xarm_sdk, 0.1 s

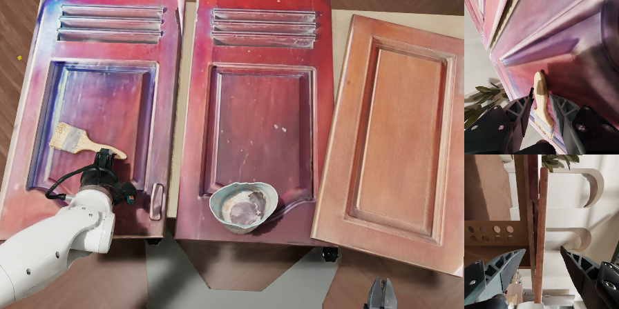R 211 -305 29, 100 -4 0, 0 0 100, 63. L 427 354 45, 73 18 -66, -69 19 -70, 28. Camera 176 27 1001, 29 3 -96, 11 -99 0
right.set_servo_cartesian([210.5, -305.1, 28.5, 89.9, -0.1, 87.7])
right.set_gripper_position(651)
left.set_servo_cartesian([427.0, 354.4, 45.3, -133.3, 15.1, -90.1])
left.set_gripper_position(290)

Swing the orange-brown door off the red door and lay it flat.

right.set_servo_cartesian([209.4, -306.6, 27.3, 90.0, -0.4, 87.0])
right.set_gripper_position(658)
left.set_servo_cartesian([428.9, 353.3, 47.1, -133.1, 15.1, -90.3])
left.set_gripper_position(304)
